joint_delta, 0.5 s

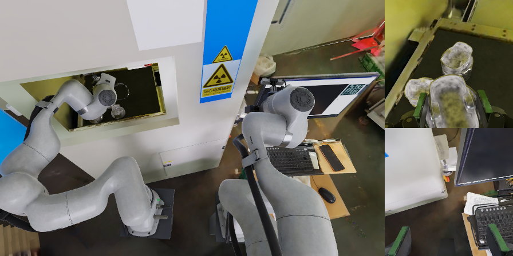R joints -2 -63 -7 -162 -3 127 -6, 349 -279 626, 46 1 -89, 3 -100 0, 86. L joints -64 -75 87 -139 131 118 -77, 556 533 479, 63 50 -60, 60 -80 -2, 59. Camera -154 7 1365, 48 0 -88, 5 -100 2

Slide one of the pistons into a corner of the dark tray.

L380503498567491448473459
